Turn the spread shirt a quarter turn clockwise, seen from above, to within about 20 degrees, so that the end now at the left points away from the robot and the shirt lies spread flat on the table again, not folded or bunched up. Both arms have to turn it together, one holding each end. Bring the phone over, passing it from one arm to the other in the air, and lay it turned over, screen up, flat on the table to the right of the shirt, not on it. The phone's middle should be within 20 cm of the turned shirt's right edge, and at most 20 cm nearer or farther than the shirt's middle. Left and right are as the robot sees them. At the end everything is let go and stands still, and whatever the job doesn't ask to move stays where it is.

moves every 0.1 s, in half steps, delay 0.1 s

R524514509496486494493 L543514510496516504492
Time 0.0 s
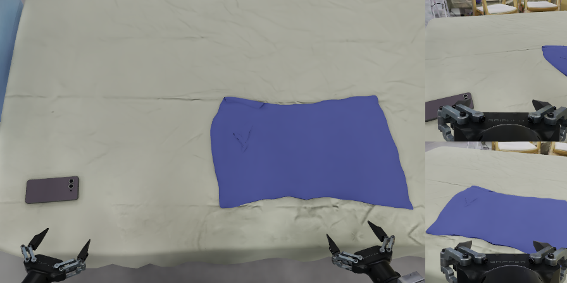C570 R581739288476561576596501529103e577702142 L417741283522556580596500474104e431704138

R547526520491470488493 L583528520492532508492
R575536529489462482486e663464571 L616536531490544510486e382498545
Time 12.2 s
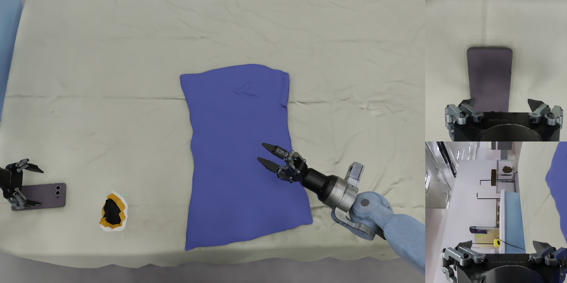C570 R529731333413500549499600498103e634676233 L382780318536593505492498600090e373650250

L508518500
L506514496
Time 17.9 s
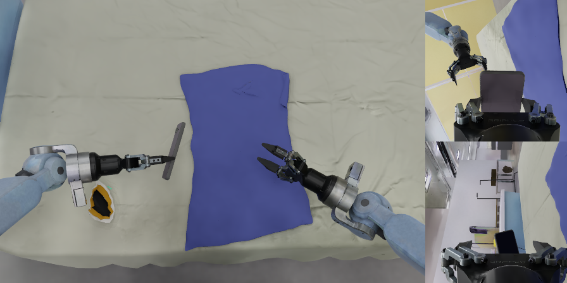C570 R529731333413500549499600498103e634676233 L481738330596520520475593528071e375668252

L638462508472474467490e522562509
L624460506477478469490
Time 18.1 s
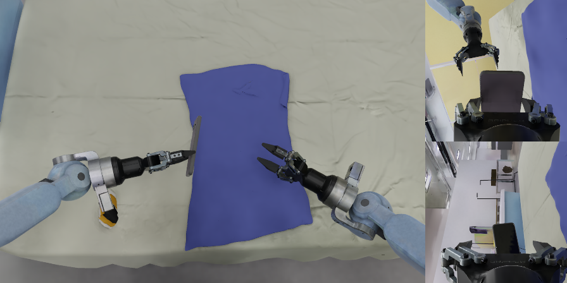C570 R529731333413500549499600498103e634676233 L494735332595512529483597516071e377673253

L608466503481484475490
L574474505487488483490
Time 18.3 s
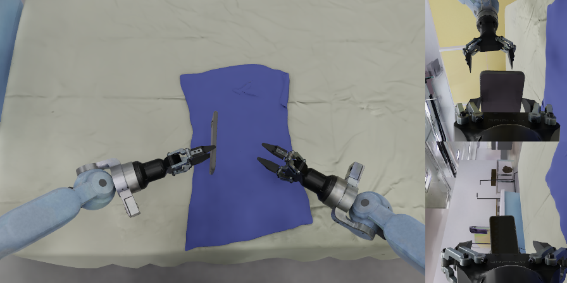C570 R529731333413500549499600498103e634676233 L505732333593506535492599506071e380678255

L552480500493494488490e516530505
L524490501498496494490e506520498
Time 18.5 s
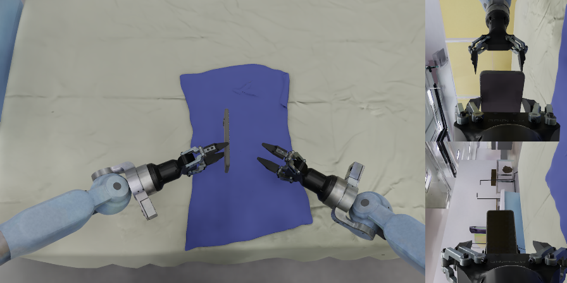C570 R529731333413500549499600498103e634676233 L512730334592502539497600502071e383681257

L508490502
L500494502
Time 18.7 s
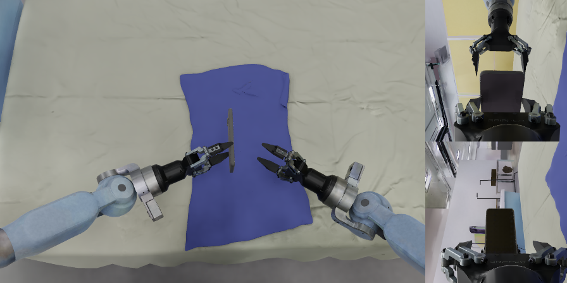C570 R529731333413500549499600498103e634676233 L514730334592501540498600501071e384683257

L500494502
L500494502
L500494502
L500494502
L500496500
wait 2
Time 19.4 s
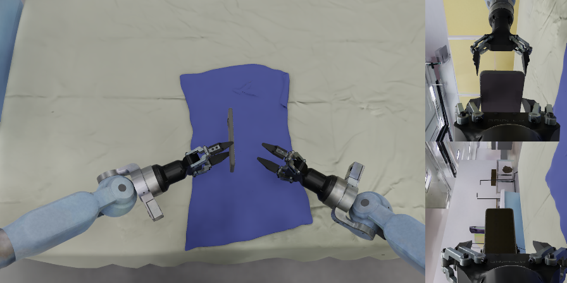C570 R529731333413500549499600498103e634677234 L514730334592501540499600501071e384683256

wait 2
R459500524
R418498548
R410488550502498502500
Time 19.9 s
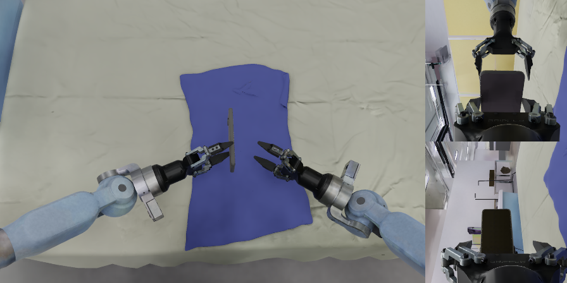C570 R524732335413501549500600498103e632679236 L514729334592501540499600501071e384683257

R432492543
R465498528
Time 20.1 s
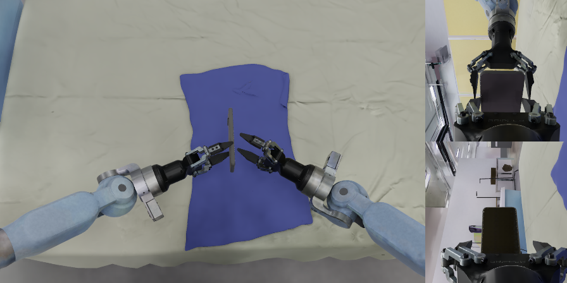C570 R515731340412500548499600498103e629683241 L514729334592501540499600501071e384683256

R487496513e492516502
R502500508500500500460e498510496
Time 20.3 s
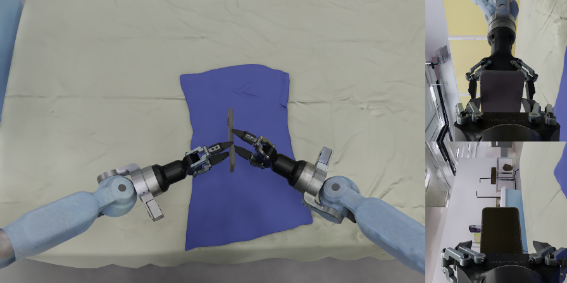C570 R512730342412500548499600499103e627685243 L514729334592501540499600501071e383683256

R500502502500500500460
R500502500500500500460
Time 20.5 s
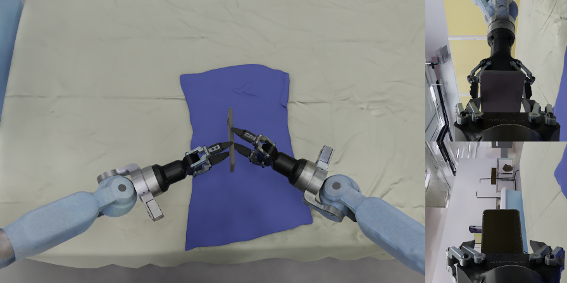C570 R512730342412500548499600499084e627686243 L514729334592501540499600501071e383683256

R498500500500500500460
R498502500500500500460
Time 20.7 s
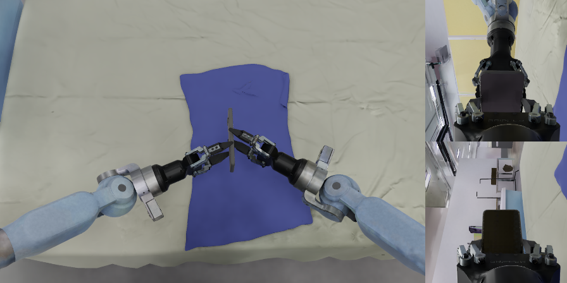C570 R512730342412500548499600499071e627686243 L514729334592501540499600501071e383683256

R500502500500500500460
R500502500500500500460
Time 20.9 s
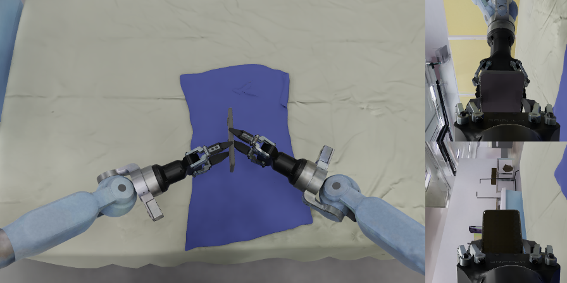C570 R512730342412500548499600499071e627686243 L514729334592501540499600501071e383683256

hold
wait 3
L500498500500502500515
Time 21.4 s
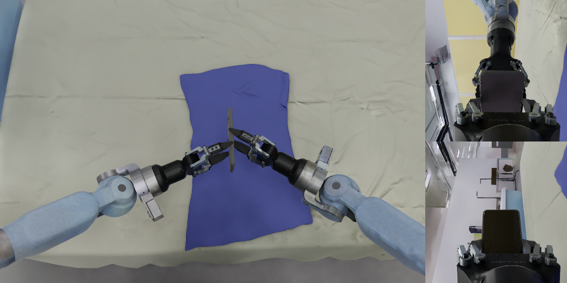C570 R512730342412500548499600499071e627686243 L514730334592501540499600501071e383683256

L500498500500502500515
L500498500500500500514
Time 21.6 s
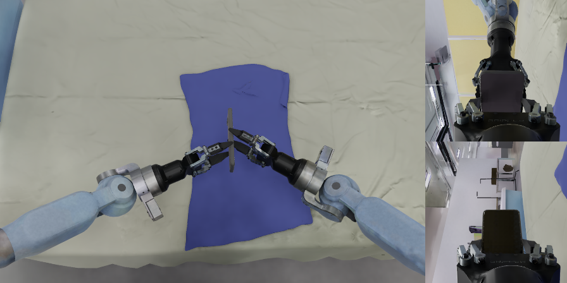C570 R512730342412500548499600499071e627686243 L514729334592501539499600502076e383683256

L500504500498500502505
L500506500
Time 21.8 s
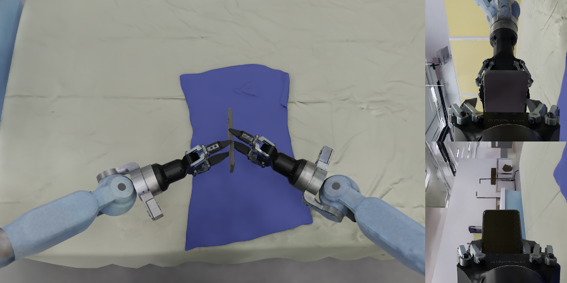C570 R512731342412500548499600499071e627686243 L514729334592500539499600502085e383683257

R500496500 L498506500
R500496500 L498506500
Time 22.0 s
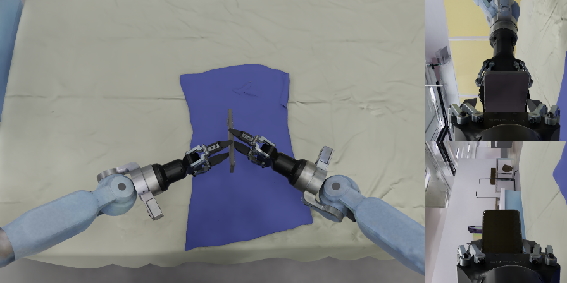C570 R512731342412500548500600499071e627686243 L515729334592501539499600501085e383683257

R528502493502500494490 L459504484
R557510485501500488490 L420504466
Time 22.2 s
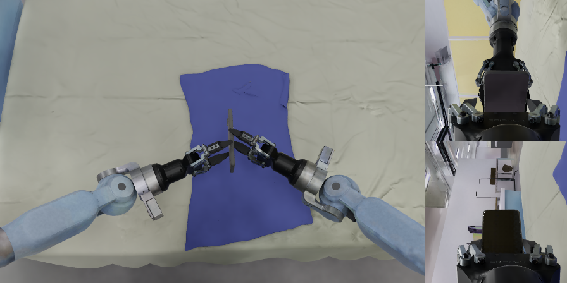C570 R513731342412501548500600499071e628685242 L513729333592501539499600501085e382682255

R590536500502500462490 L400504458500498500506
R603552515503498442490 L408504454500500500506
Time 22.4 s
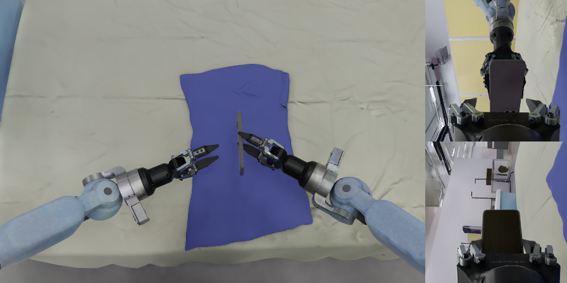C570 R520734341413508548509600499071e630681239 L504729330592501539498600502086e378679250

R609546529505498436490 L416504458498500500505e459482432
R603548529505498436490e517466477 L420504462e465484434
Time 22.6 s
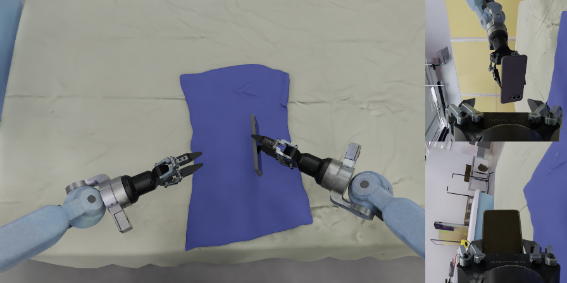C570 R532741343416528547532595500071e633676236 L495729326592501539498600502090e373677244

R597548526505498436490e511478483 L430502467
R599546528505498436490 L437502471
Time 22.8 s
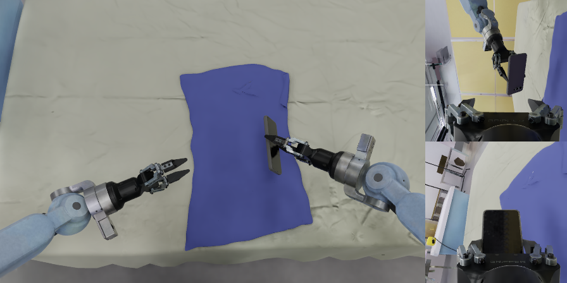C570 R543747345425547547554584502071e635672235 L487729322592501539499600501091e370675238

R597544528505498436490 L447502474
R597542530507498436490 L451504476
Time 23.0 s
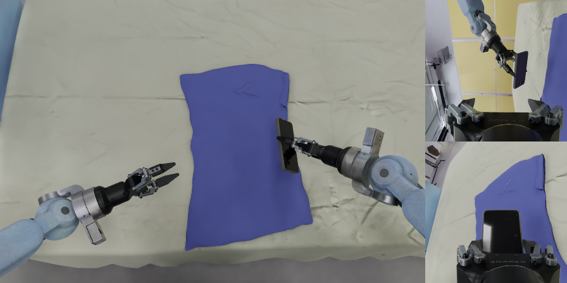C570 R553753348439563547573568503071e635670234 L481729320592501540499600502091e368673234

R597548526505498436490 L461502478
R597552526505498436490 L465504482
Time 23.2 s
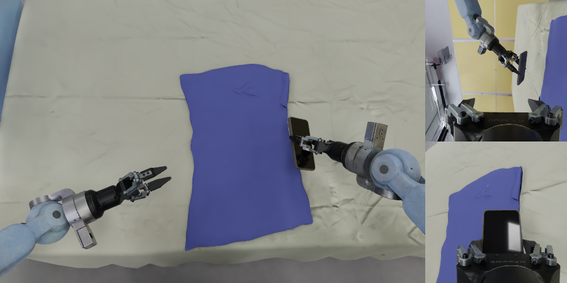C570 R565758350455575548587549505071e635669236 L476729318592500540499600502091e367671231

R593556526505498440490 L473504487
R597564524503498442490 L479504489
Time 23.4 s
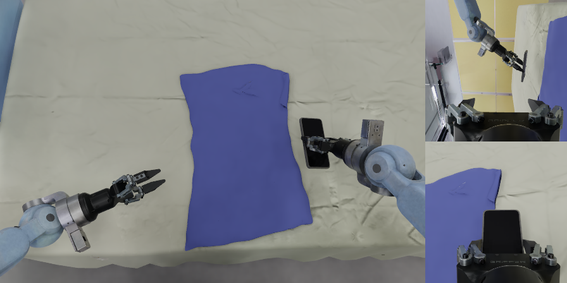C570 R575763353474583550596527506071e634670238 L473729316592500539499600502091e366670229

R571570517502500460490 L488504495
R541568512501500478490 L494504496
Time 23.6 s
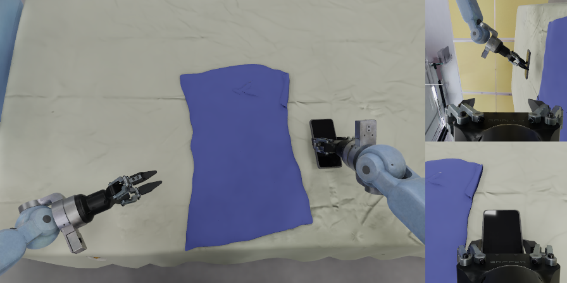C570 R583770355489585551599508507071e633672241 L471729315592501540499600502091e365669228

R520562503500500490490 L498504498
R510550500 L498504498
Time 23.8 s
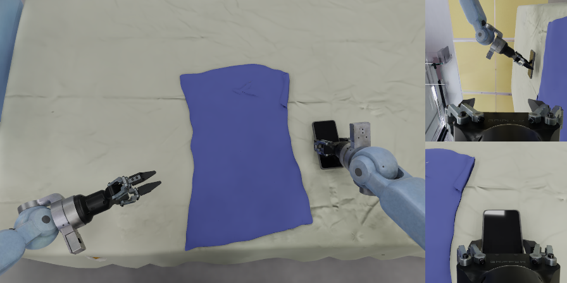C570 R586776356494586551600502508071e631674243 L471729315592501540499600501091e365669228

R504526500 L498504498
R502510500 L500504498
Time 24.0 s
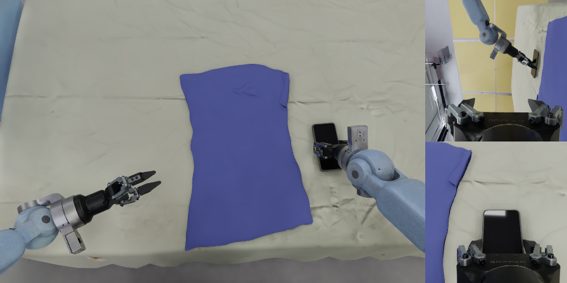C570 R587780356495586551600501507071e630676244 L471729315592501540499600501091e365669228

R502500504
hold
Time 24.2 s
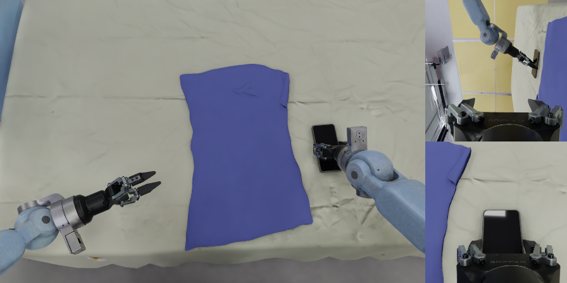C570 R587781356495586551600501507071e630676244 L471729315592501540499600501091e365669228

hold
R500498502500500498516
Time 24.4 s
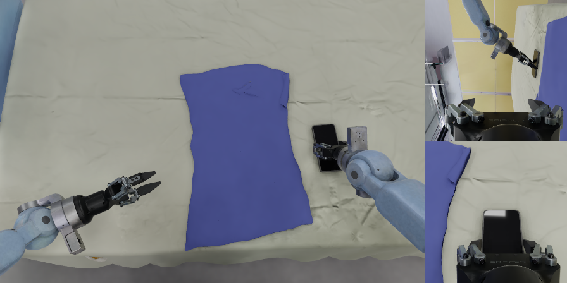C570 R587781356495586551600501507071e630676244 L471729315592501540499600501091e365669228

R500498502500500498516
R500498502500500500514
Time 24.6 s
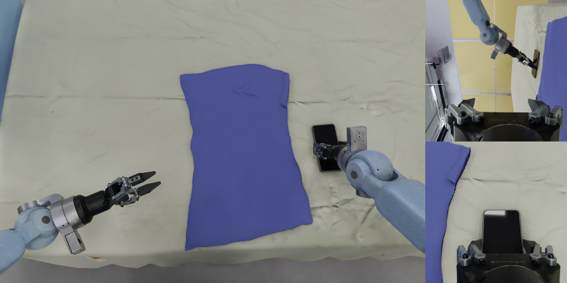C570 R587781356496586551600501507076e630676245 L471729315592501540499600501091e365669228

R500500500500500500505
hold
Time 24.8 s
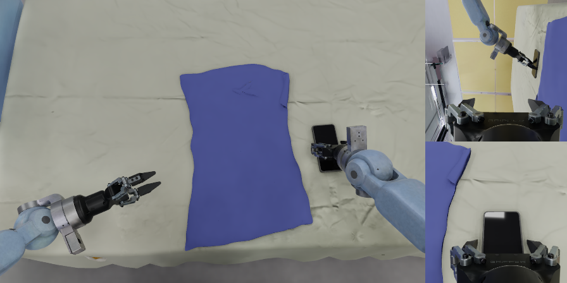C570 R587781356496586551600501507085e630676245 L471729315592501540499600501091e365669228

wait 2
R501466486500500500506
R503430474500500500506
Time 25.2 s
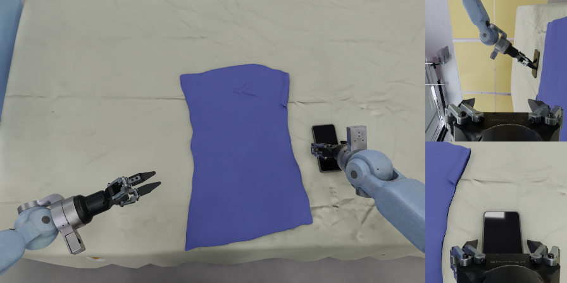C570 R587780355496586551600501507086e630675244 L471729315592501540499600501091e365669228

R500406456502500500505
R495404440
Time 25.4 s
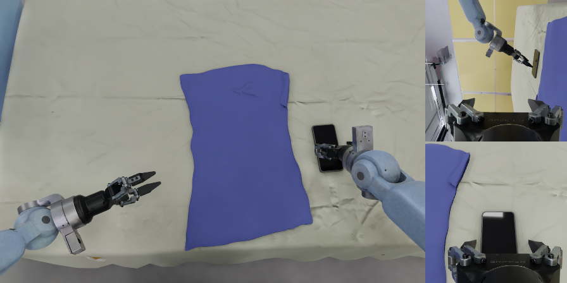C570 R589772352497586551600500506090e633672240 L471729315592501540499600501091e365669228

R495412424
R494414420
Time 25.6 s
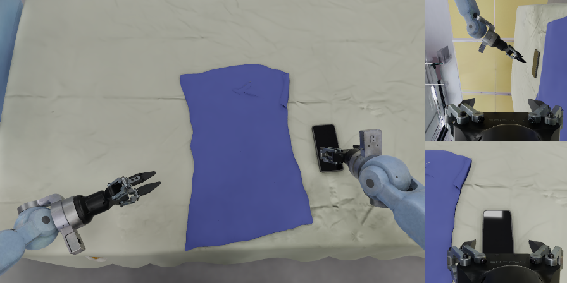C570 R589763346497586551600500506091e636666233 L471729315592501540499600501091e365669228

R492450448
R489482482
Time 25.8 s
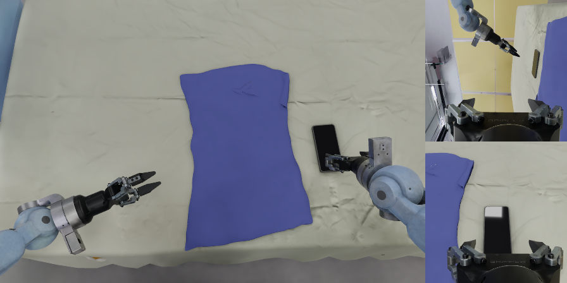C570 R590756339497586551600500506091e639661227 L471729315592501540499600501091e365669228

R494500496
hold
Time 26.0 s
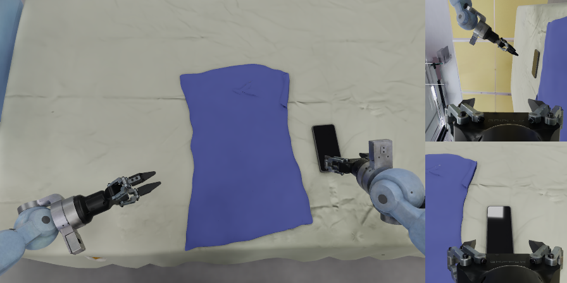C570 R589755338496586551600500507091e639660225 L471729315592501540499600501091e365669228

hold
hold
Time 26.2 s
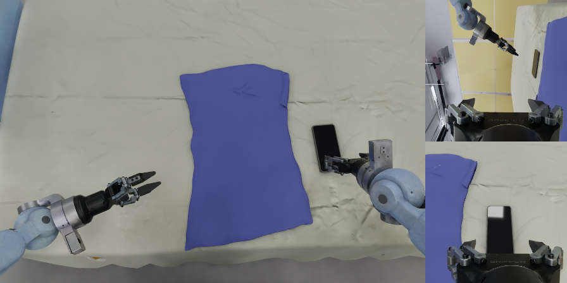C570 R589755337496586551600500507091e639660225 L471729315592501540499600501091e365669228

hold
hold
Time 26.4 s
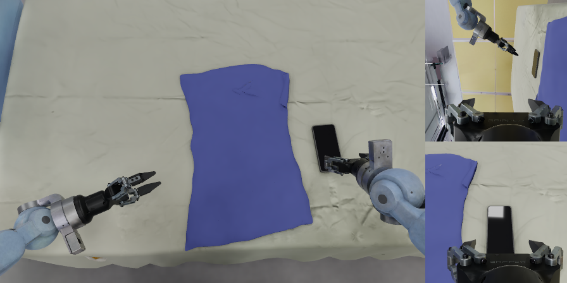C570 R588755337496586551600500507091e639660225 L471729315592501540499600501091e365669228

hold
hold
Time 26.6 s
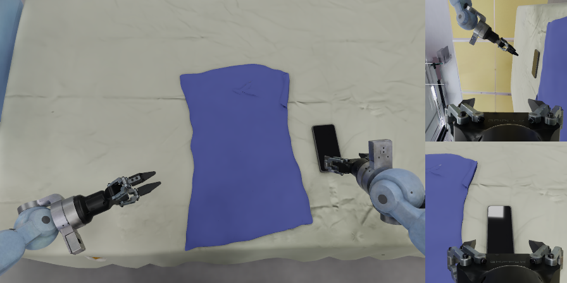C570 R588755337496586551600500507091e639660225 L471729315592501540499600501091e365669228

hold
hold
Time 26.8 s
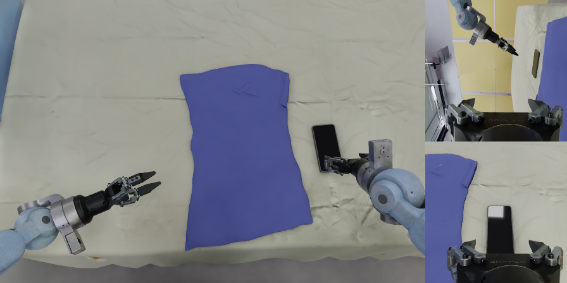C570 R588755337496586551600500507091e639660225 L471729315592501540499600501091e365669228

hold
hold
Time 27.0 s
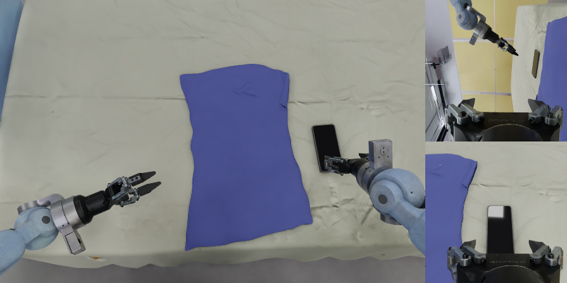C570 R589755337496586551600500507091e639660225 L471729315592501540499600501091e365669228

hold
hold
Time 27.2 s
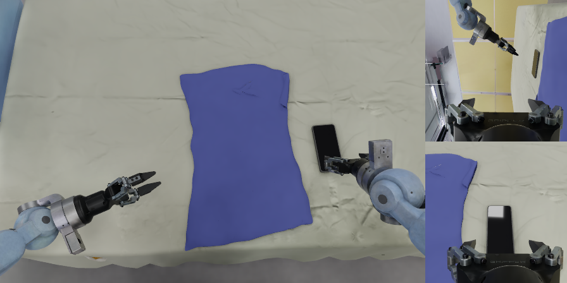C570 R589755337496586551600500507091e639660225 L471729315592501540499600501091e365669228

done
